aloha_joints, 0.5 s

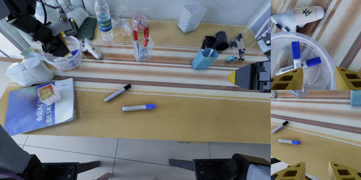R joints -11 63 67 -69 -31 -8, 241 -271 230, 45 44 -78, 17 -90 -40, 25. L joints 3 120 107 -65 20 65, 453 275 120, 21 -33 -92, -89 -45 -4, 36. Camera 56 10 545, 43 -2 -90, -2 -100 1
[0.052, 2.097, 1.862, -1.136, 0.348, 1.126, 0.39, -0.189, 1.096, 1.165, -1.210, -0.539, -0.140, 0.27]

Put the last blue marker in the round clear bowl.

[-0.326, 1.804, 1.466, -1.026, 0.233, 0.918, 0.38, -0.189, 1.096, 1.165, -1.210, -0.539, -0.140, 0.26]
